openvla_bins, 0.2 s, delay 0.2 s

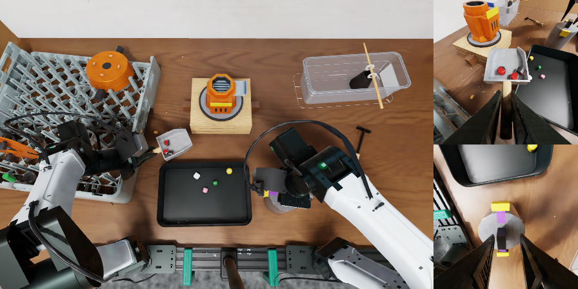R 181 116 665, -1 30 95, 13 -94 30, 39. L -177 22 701, 77 -14 63, 41 86 -30, 14. Camera 789, 0 -33 -94

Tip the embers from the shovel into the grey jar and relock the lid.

128 128 128 128 128 128 113 128 128 128 128 128 128 0
